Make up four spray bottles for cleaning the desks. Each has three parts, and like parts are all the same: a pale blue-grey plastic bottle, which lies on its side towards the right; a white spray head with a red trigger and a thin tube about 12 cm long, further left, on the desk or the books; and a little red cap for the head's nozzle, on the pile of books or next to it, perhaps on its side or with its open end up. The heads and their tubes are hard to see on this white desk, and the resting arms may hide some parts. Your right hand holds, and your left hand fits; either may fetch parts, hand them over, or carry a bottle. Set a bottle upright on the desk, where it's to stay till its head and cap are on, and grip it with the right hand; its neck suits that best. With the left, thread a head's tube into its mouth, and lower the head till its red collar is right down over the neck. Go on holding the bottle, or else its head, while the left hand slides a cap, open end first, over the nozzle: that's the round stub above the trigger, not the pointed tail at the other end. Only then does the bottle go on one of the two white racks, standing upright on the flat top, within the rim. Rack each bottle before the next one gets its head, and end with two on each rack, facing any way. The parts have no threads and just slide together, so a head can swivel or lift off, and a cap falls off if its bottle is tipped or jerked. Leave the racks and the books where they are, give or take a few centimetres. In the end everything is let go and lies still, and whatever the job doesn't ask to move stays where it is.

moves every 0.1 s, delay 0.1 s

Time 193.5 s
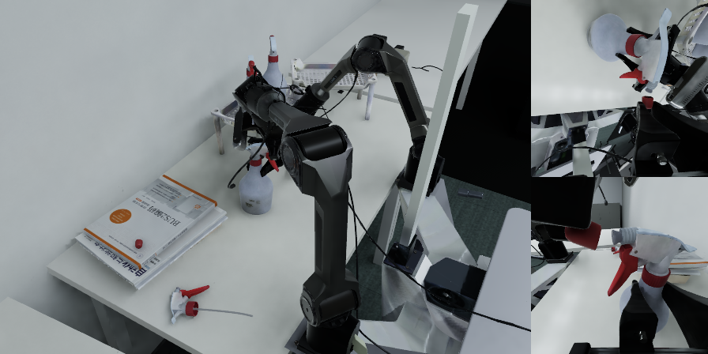C538 R496677484446529421417500556035 L514656481531585542508453588015

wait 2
L498500499500498501500
L496499498500496501500
L496500498500497501500
L494502499
L493504500
L492505501
L492505502
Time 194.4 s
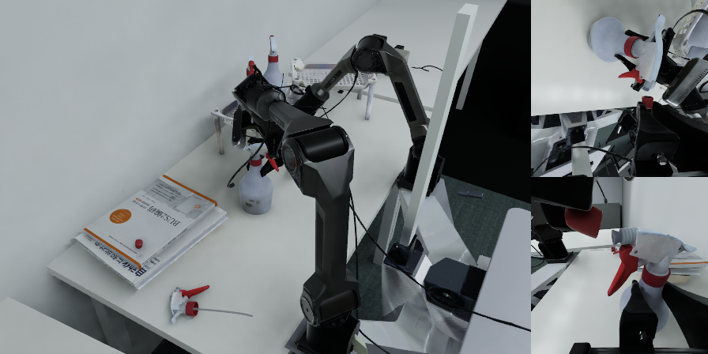C538 R496677484446529421417500556035 L513654481530585544507452588015

L492505503
L492506503
L493507502
L495509501499500502500
L496510501500500504500
